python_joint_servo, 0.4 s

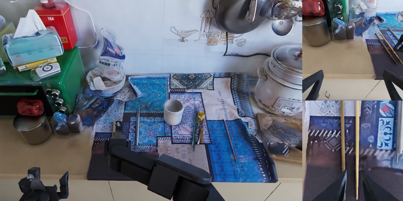R joints -54 -9 74 -63 -63 -61 50, 530 124 36, 46 15 -87, 8 -99 -13, 25. L joints -14 -17 16 123 24 -4 -44, 369 322 126, 94 -1 -35, 0 -100 2, 99. Camera -2 -21 872, 70 1 -71, 1 -100 1
right.servo_j([-0.947, -0.151, 1.286, -1.098, -1.095, -1.059, 0.875])
right.gripper.move(0.025)
left.servo_j([-0.240, -0.291, 0.287, 2.149, 0.417, -0.061, -0.760])
left.gripper.move(0.099)

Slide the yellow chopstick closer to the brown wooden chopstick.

right.servo_j([-0.915, -0.152, 1.279, -1.067, -1.098, -1.031, 0.837])
right.gripper.move(0.026)
